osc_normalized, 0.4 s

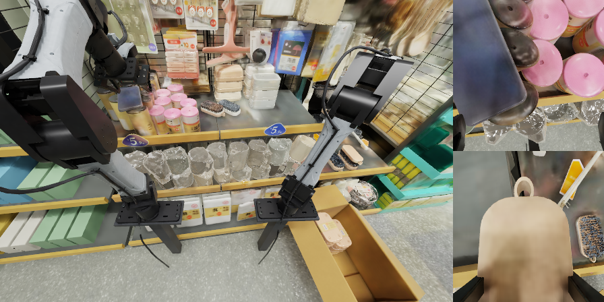R 336 -489 82, 43 3 -90, -5 -100 -5, 53. L 271 268 220, 47 -2 -88, 0 -100 2, 98. Camera -246 -2 469, 69 -4 -72, -4 -100 2

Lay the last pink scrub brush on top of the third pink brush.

[-0.114, -0.355, -0.517, -0.025, -0.094, 0.069, 0.74, 0.000, 0.000, 0.000, 0.000, 0.000, 0.000, -1.00]
